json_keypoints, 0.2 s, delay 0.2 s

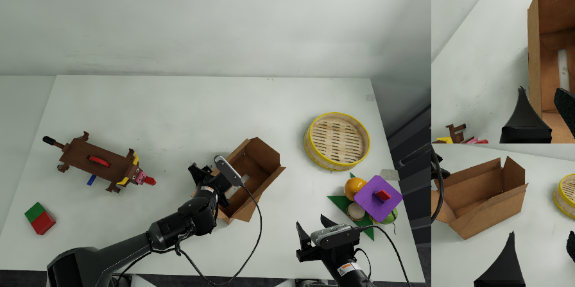R 167 -248 252, 78 24 -58, 29 -96 0, 60. L 307 3 208, 66 -9 -75, -60 -66 -45, 37. Camera 62 -21 943, 42 2 -91, 2 -100 -2
{"right": {"points": [74.0, -276.0, 321.6, 155.8, -209.5, 251.9, 179.0, -285.8, 251.8]}, "left": {"points": [227.4, 13.8, 297.7, 289.6, -16.1, 195.5, 323.7, 21.8, 221.0]}}

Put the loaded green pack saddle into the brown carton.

{"right": {"points": [78.8, -289.2, 311.4, 172.4, -237.1, 244.0, 181.7, -316.7, 243.1]}, "left": {"points": [246.4, 8.5, 260.7, 305.8, -18.8, 156.3, 339.8, 18.0, 181.0]}}
